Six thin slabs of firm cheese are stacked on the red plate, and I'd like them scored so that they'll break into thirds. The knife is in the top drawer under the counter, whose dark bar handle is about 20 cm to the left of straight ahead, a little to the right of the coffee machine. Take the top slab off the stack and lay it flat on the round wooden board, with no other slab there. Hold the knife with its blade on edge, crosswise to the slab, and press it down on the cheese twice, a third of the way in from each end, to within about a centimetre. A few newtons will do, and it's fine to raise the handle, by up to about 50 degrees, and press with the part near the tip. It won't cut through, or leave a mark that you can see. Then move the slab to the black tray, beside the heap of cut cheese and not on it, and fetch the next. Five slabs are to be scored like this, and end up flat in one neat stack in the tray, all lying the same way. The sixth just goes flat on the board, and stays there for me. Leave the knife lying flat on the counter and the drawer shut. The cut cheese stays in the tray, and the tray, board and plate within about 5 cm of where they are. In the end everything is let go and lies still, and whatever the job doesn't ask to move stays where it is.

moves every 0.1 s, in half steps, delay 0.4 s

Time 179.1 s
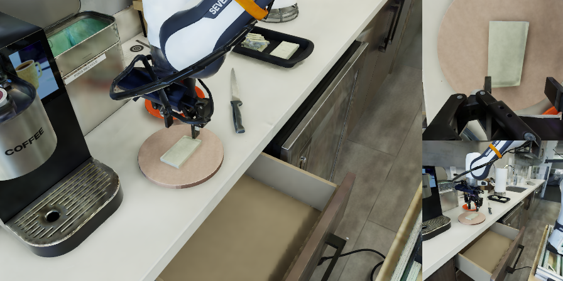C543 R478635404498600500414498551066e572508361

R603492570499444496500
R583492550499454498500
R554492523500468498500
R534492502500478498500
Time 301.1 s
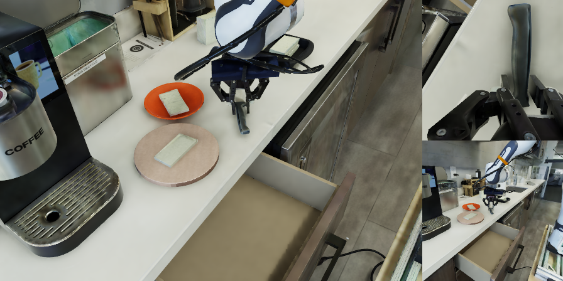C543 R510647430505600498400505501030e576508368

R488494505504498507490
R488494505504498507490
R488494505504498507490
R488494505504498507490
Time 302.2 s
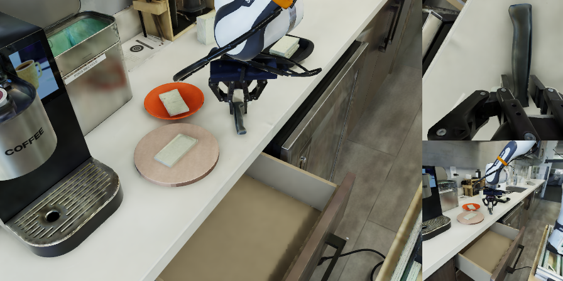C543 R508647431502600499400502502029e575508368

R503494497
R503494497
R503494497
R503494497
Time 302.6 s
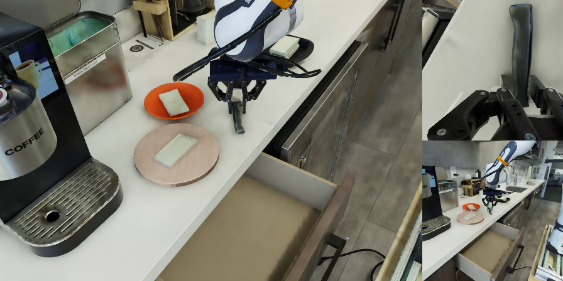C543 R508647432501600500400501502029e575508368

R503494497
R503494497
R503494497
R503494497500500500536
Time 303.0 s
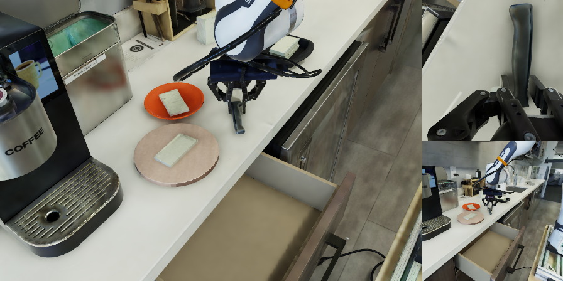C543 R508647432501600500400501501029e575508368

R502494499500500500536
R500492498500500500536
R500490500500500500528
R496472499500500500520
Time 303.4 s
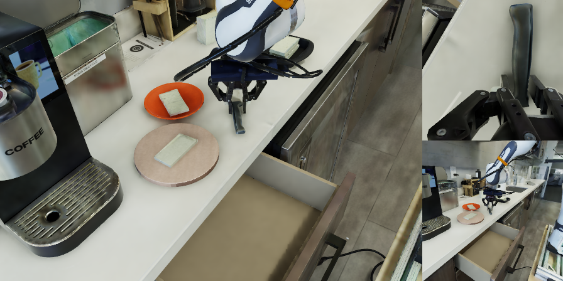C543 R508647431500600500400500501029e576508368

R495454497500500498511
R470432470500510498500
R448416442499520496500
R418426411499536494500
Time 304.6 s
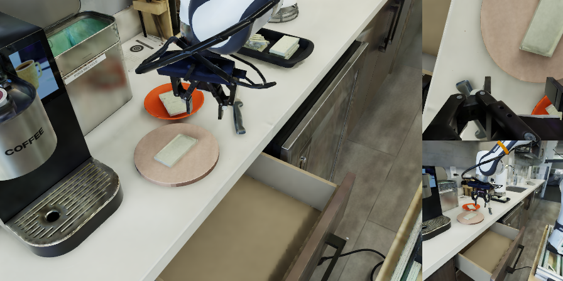C543 R487632408496600498405497531066e580505361

R472512495504518491500
R486510507504512491500
R492508508502508490500
R492506506504508493500
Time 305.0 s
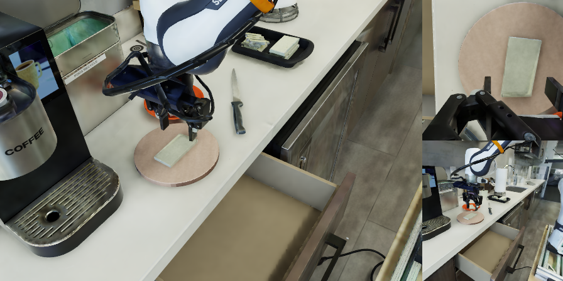C543 R474631394497600498415498553066e574507358

R494506507504506493500
R494506507504504493500
R496506507503502495500
R497504505
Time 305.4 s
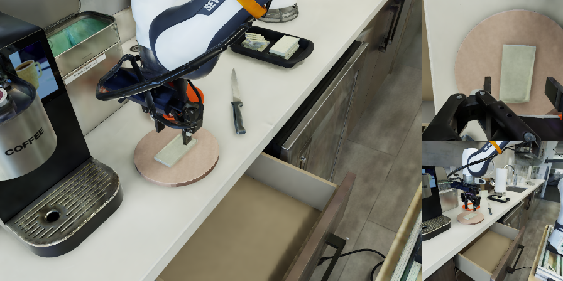C543 R473632394497600498417499556066e572508357

hold
hold
hold
R502496499
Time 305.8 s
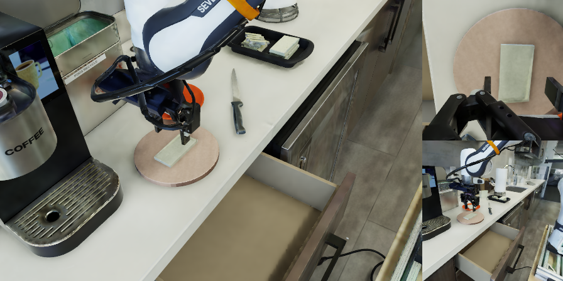C543 R472633394500600499419501558066e570509357

R502498499
R502498499
R502498499
R502498499
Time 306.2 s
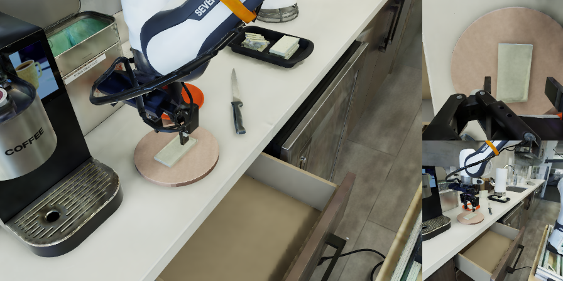C543 R471633395501600500419500558066e569509357

R502498499
R502498499
R500518500
R496538501
R495550503
R493560503
R489560504
R487558501
R485542501
R486530499497502505500
R486518497496502507500
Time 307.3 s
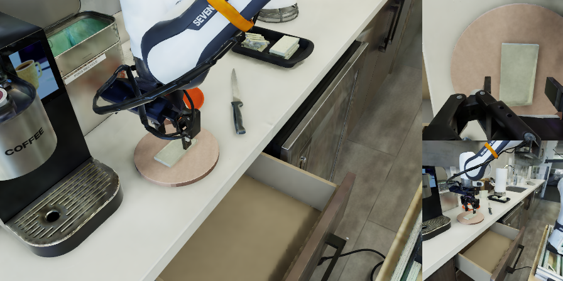C543 R472638395503600500419502558066e567510357

R484512496496502507500
R484510496496502507500
R484510496496502507500
R488512497497500505500
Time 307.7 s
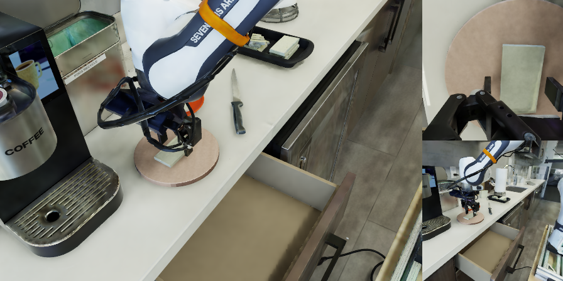C543 R473642396504600501419502558066e564512357

R494510499
R498508500
hold
hold
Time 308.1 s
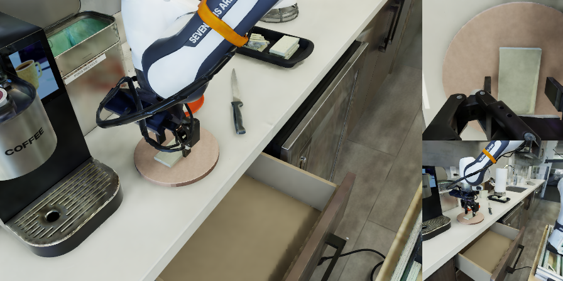C543 R471643395502600501420501559066e564513357

hold
hold
hold
hold
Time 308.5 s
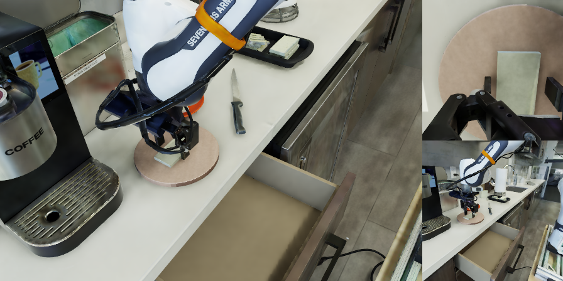C543 R471644395501600500419501559066e563513358

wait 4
R500496500500500500460
R500496500500500500460
R500496500500500500460
R502496500500500500460
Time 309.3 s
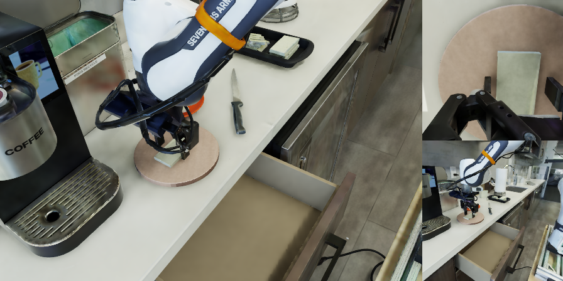C543 R471644395501600500419501559066e563513358

R502498500500500500460
R502498500500500500460
R502498500500500500460
R502498500500500500460
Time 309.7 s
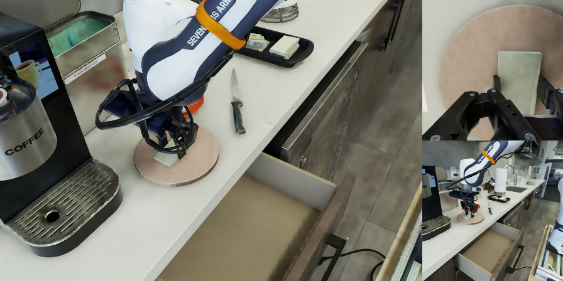C543 R471644395501600500419501559046e563513358

R505476503
R510454509
R535426541
R563408572
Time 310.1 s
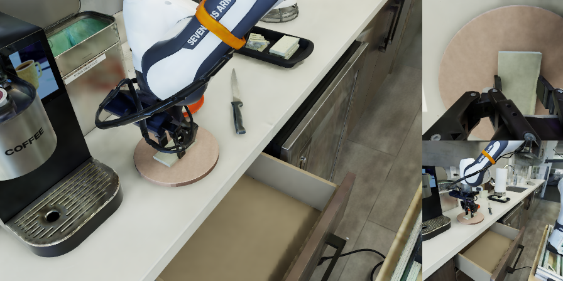C543 R471644395500600500419500559045e563513358

R595420609
R615440632
R627468639501498494490
R627490639502496492490
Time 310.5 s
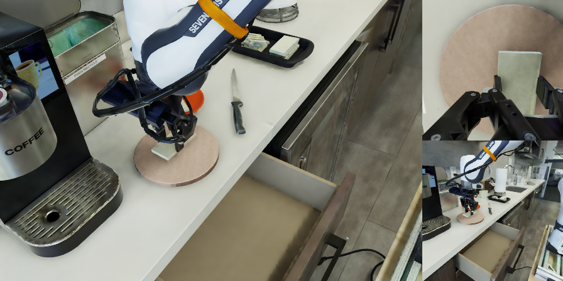C543 R471638397498600499419499559045e567511358

R624500636502496492490
R620502635502496492490
R616502634501496494490
R614500636501496494490
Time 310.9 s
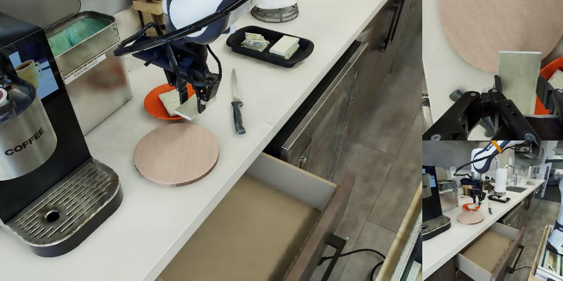C543 R485629417497600499420499560045e576507362

R612498635
R607500636
R603502639
R598504642
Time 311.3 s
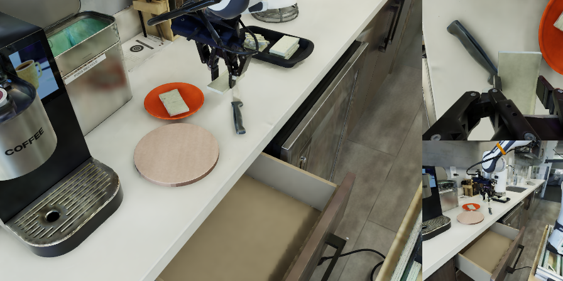C543 R502629439499600499419499559045e580506367

R594506648
R594508650
R590510649497498495490
R588512648497498495490
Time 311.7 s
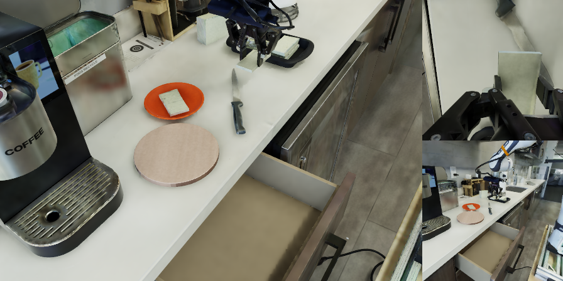C543 R520628459498600500419498558045e582506372

R569512623497498493490
R550512600497498493490
R522512565497498493490
R501510537497498495490
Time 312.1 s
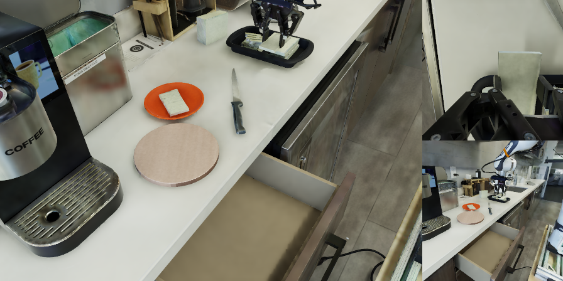C543 R536627479498600501419498558045e581510379

R491508519497498495490
R491508510
R492506508
R494506507
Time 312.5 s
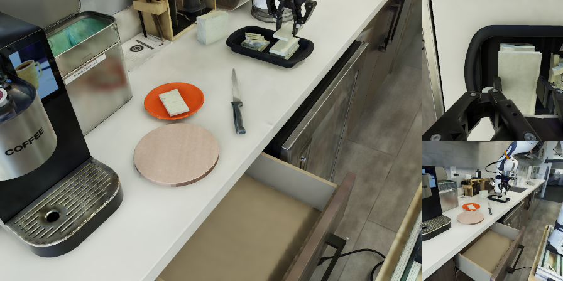C543 R546628493498600501419498558045e579514386

R494506507
R496506507
R499504504
hold
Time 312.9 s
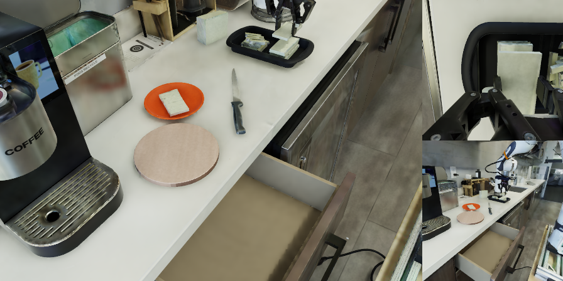C543 R545628494499600500418499558045e578515387

hold
R502496499
R501496496
R501498496
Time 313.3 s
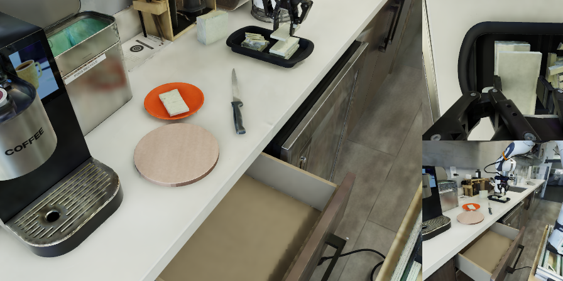C543 R544629495500600499418501557045e576517388

R499498496
R499498496
R501498496
R501498496
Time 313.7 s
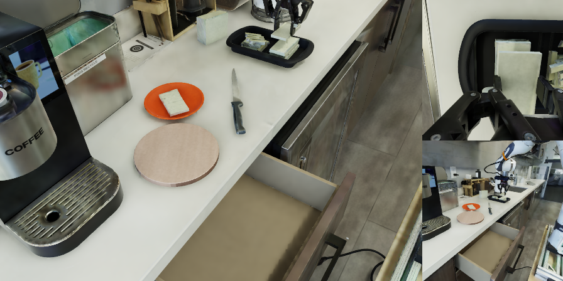C543 R545629495501600500418501558045e576517389

R501498496
R501514496
R501528496
R501536496
R500542500
R499540504
R498538510
R495530511
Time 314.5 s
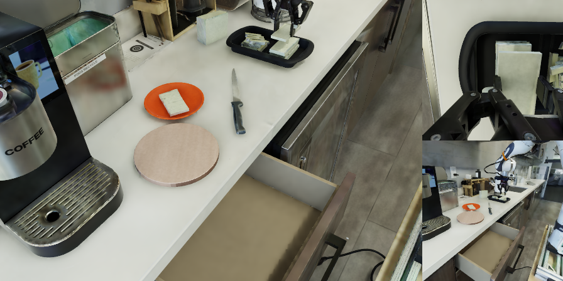C543 R545630494500600499418501558045e576517389

R495522511506498501490
R495516511506498501490
R495512511506498501490
R495512511506500501490
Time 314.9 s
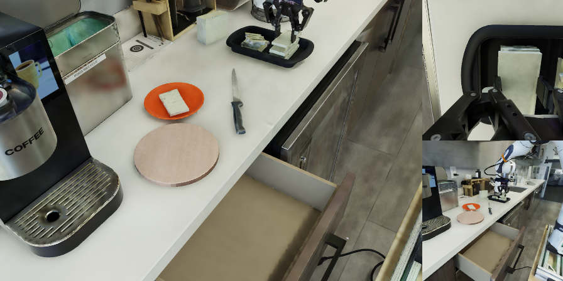C543 R545634493501600497418503558045e575518389

R495512511506500501490
R496512509
R499508506
R501504504
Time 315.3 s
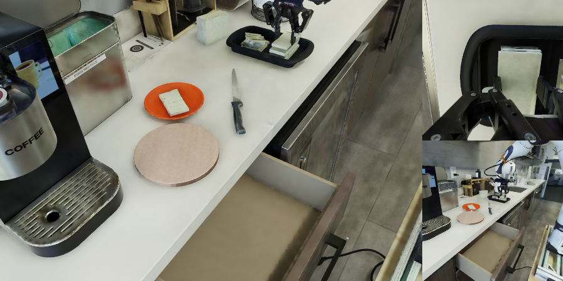C543 R545635493501600497418502557045e574519390

R501500504
hold
hold
hold
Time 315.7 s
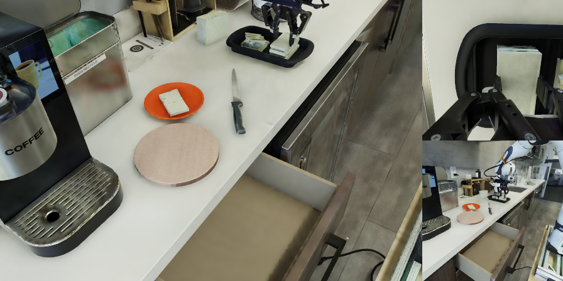C543 R544637494501600499418501557045e574519390

hold
hold
hold
hold
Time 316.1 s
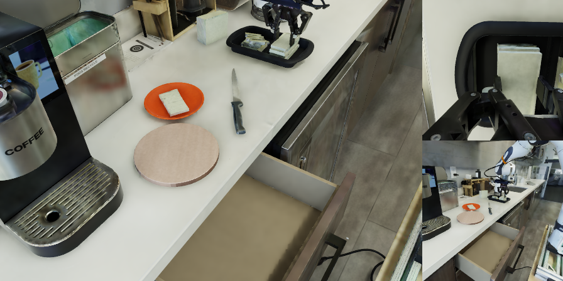C543 R545637494501600500418501557045e574519390

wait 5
R500500498500500500521
R500498498500500500521
R500498498500500500521
R500498498500500500515
R500474498500500500506
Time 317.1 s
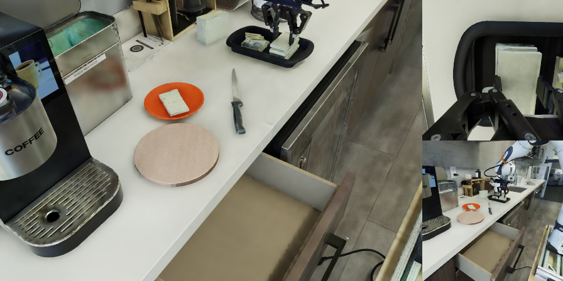C543 R544637495500600500418500557045e574519390

R501450496
R469426474498484500500
R440412449499470498500
R404426420499454496500
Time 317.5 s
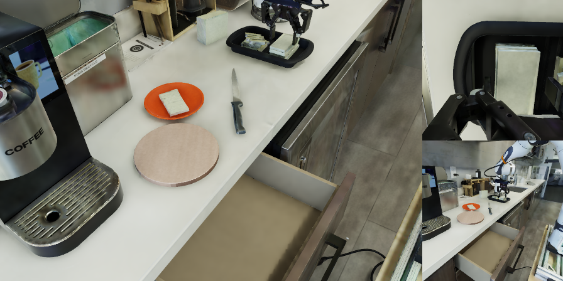C543 R544636495500600500418500557066e575519390

R378446397499444496500
R367474386499438494500
R370494383500436492500
R377504385500436492500
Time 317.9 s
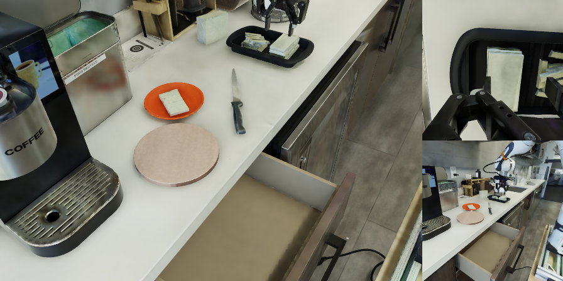C543 R538627493498600500415498552066e576516387

R380506389500436492500
R381504394502438492500
R380500400502438492500
R375500405504438493500
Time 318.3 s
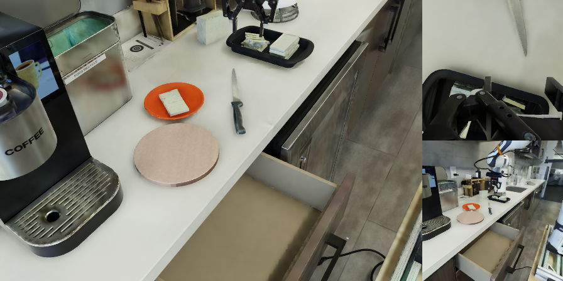C543 R515622477497600500404497526066e575513381

R372504408504436493500
R379532420504442493500
R386560428504448491500
R418580454504460491500
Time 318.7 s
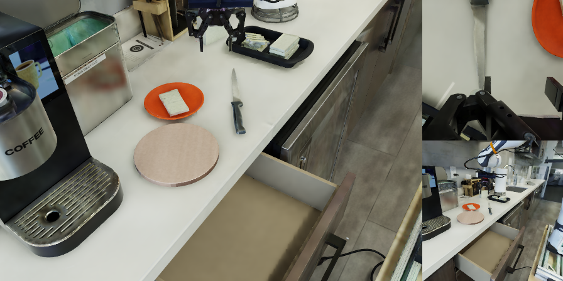C543 R494622460497600499400497497066e570514376

R443586478504472491500
R470564503506482491500
R486540517507488496500
R493520519507492496500
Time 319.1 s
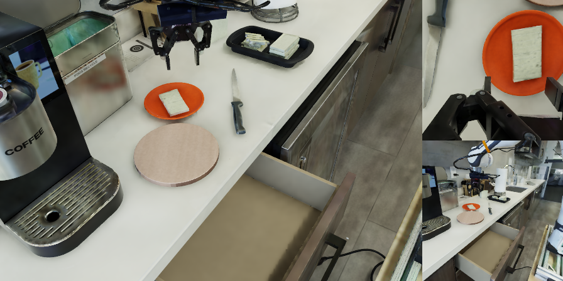C543 R474624444497600498404496471066e565516374

R496510518507492497500
R498508516507494497500
R501510515507494497500
R503512513505494497500
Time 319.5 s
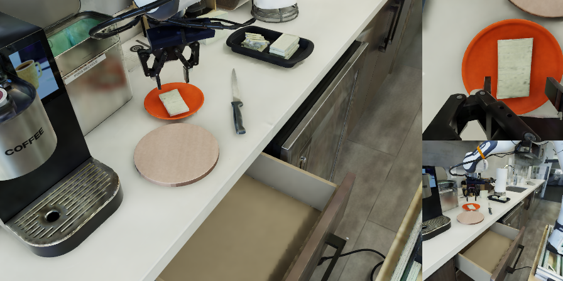C543 R469632441499600497407498464066e559521375

R502510511505496497500
R501506506
R499502504
hold
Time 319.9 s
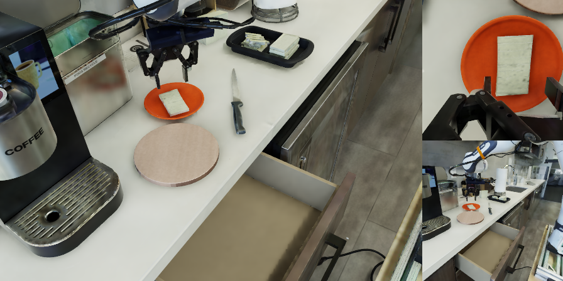C543 R469632442499600498407499463066e559522375

hold
hold
hold
hold
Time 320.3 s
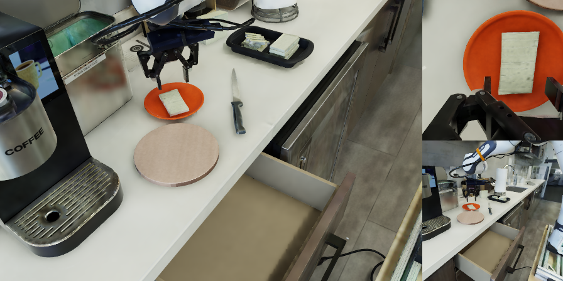C543 R469634443501600500408501461066e558523375

hold
R496520489
R492542482
R492554480
R494562482
R497556487
R500550490
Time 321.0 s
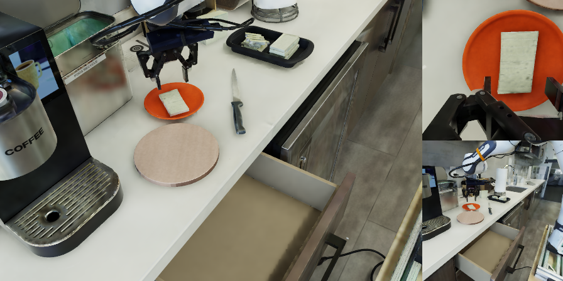C543 R469634443501600500408501461066e557523375

R500532492
R498518489
R498506489495504503500
R498502489495504503500
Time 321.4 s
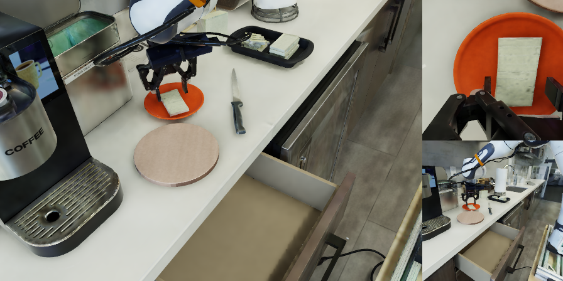C543 R468642442502600502409502460066e555526375

R498502489495504503500
R498502489495504503500
R498502489495504503500
R498500489495504503500
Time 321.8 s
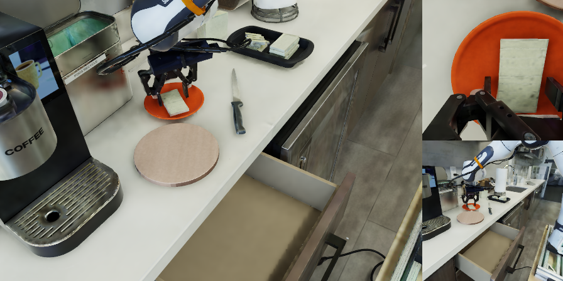C543 R468645442502600502409503460066e553527376

R500500492
R503500497
R502498499
hold
R500496498
R500496498
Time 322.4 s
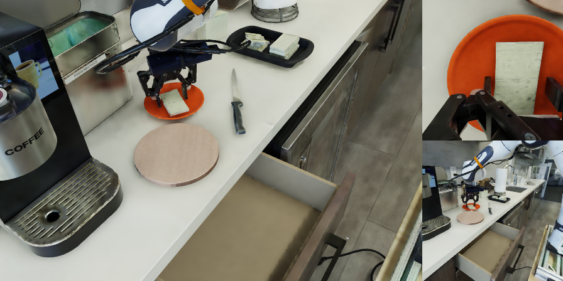C543 R467645441501600500408501461066e554527376

R500496498
R502496499
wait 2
R500500500502500500460
R500502500502500500460
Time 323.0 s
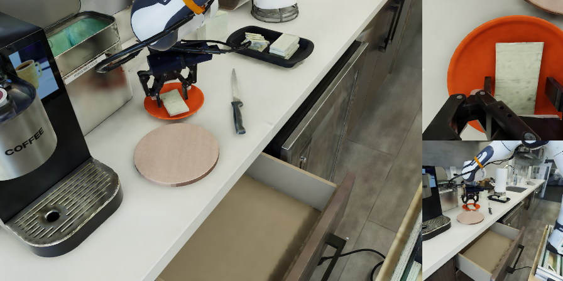C543 R467645441501600500408501461066e554527376

R500502500500500500460
R500500498500500500460
R500500500500498500460
R500500500500498498460
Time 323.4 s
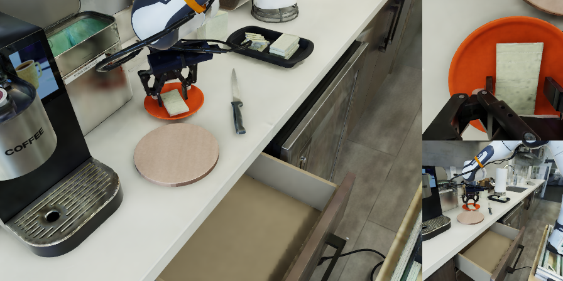C543 R468645440500600500408500461058e554526376

R500500500500498498460
hold
R501480494
R500460490
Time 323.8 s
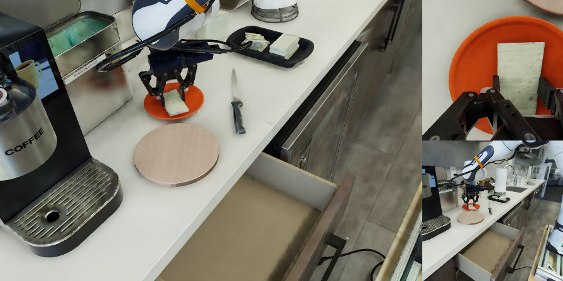C543 R468645441500600500408500461048e554526376

R505436452
R514418415
R526426375
R536440348
R544466342
R547484347
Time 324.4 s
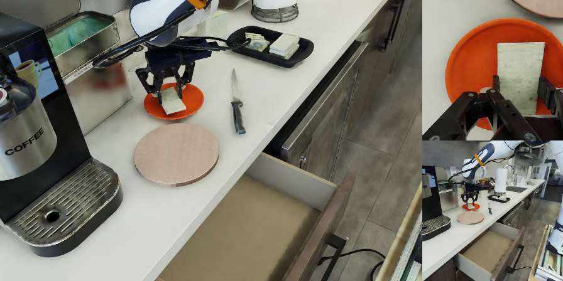C543 R466641438499600500408499461048e556524374

R541502372
R533516397
R527526430
R519534455
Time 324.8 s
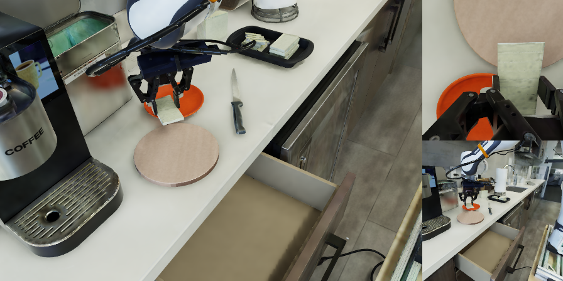C543 R467633415500600498408499460048e563515366

R512530482506502501490
R506524501506502501490
R502518511
R497516514
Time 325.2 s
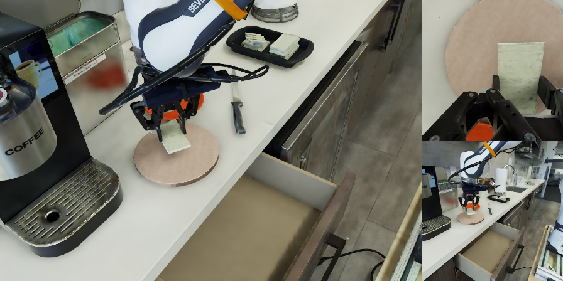C543 R471636397501600498408500460048e567511360

R494518515
R492522515
R490518514
R489514514
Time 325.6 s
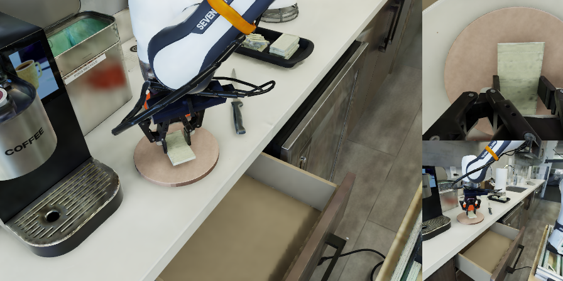C543 R473640395501600498408500461048e567511360

R489510514
R489506514
R489504512
R491502512
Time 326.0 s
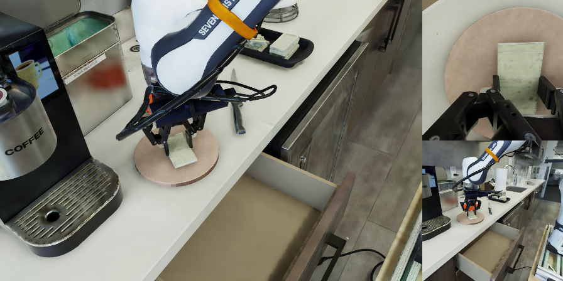C543 R474642395501600498408500461048e567511360

R491500510
R494500507
R497500505
hold
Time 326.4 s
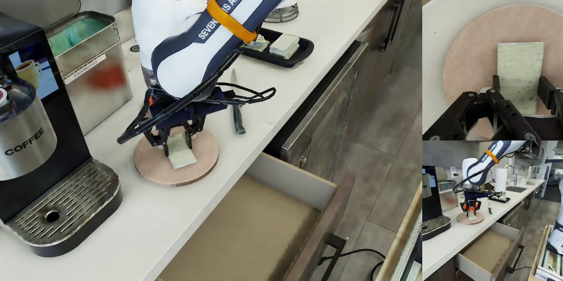C543 R473643395500600499408500461048e566512360

hold
R504498501
R504498501
R504498499
